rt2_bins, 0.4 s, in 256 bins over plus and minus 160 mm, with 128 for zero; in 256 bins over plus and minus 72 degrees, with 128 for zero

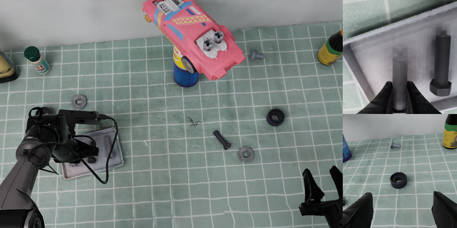R 193 -280 155, 93 7 -35, 3 -99 -11, 55. L 309 271 31, -6 2 -100, -18 -98 -1, 10. Camera 91 49 953, 32 -3 -95, -10 -100 0

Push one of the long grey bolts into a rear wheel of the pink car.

0 146 202 126 148 139 160 176 120 55 141 116 91 133 255
